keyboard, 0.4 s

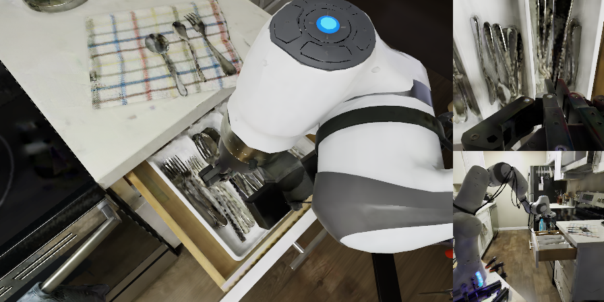R 3 474 197, -19 98 8, -79 -11 -60, 7. Camera 429, 0 89 45, 100 0 0

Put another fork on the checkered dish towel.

> a15 r67 w22 k1 e3 j3 x7
